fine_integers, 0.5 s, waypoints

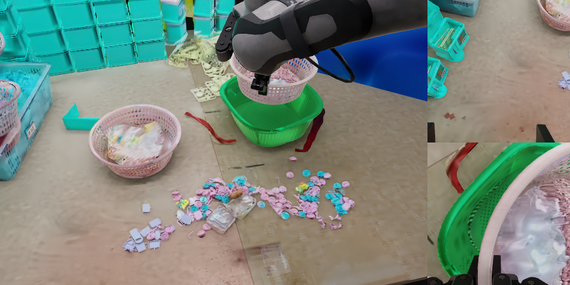R 711 -224 202, 25 -16 -96, 80 -52 29, 13. L 346 352 382, 45 0 -90, -3 -100 -1, 88. Camera 60 45 712, 69 -15 -71, -22 -98 0
71129,-22411,20175,25248,13778,2075,1345,34632,35246,38219,-30544,541,-7187,8840

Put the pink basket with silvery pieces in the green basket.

71049,-22897,11744,24947,13894,1620,0,34633,35245,38223,-30544,541,-7187,8840
